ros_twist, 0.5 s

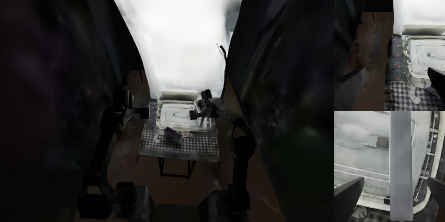R 485 -142 89, 37 8 -92, 19 -98 -1, 86. L 356 250 293, 78 1 -63, 1 -100 0, 86. Camera -116 48 833, 66 4 -75, 5 -100 -1

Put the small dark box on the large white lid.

right_twist: {linear: {x: -0.019, y: -0.004, z: 0.056}, angular: {x: 0.00, y: 0.00, z: 0.00}}
right_gripper: {position: 0.086}
left_twist: {linear: {x: 0.000, y: 0.000, z: 0.000}, angular: {x: 0.00, y: 0.00, z: 0.00}}
left_gripper: {position: 0.086}
